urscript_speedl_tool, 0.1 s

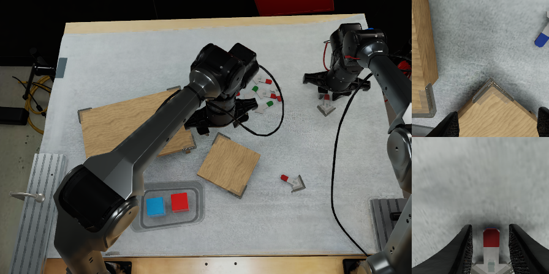R 302 819 430, 0 100 1, 99 0 -15, 29. L 17 722 302, 1 100 1, 95 -2 30, 60. Camera 837, -2 93 36, 100 2 0

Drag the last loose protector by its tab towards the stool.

speedl(in_tool([0.000, 0.000, 0.000, 0.00, 0.00, 0.00]), a=5) # right
rq_move(181) # right
speedl(in_tool([0.001, 0.001, -0.006, 0.00, 0.00, 0.00]), a=5) # left
rq_move(101) # left
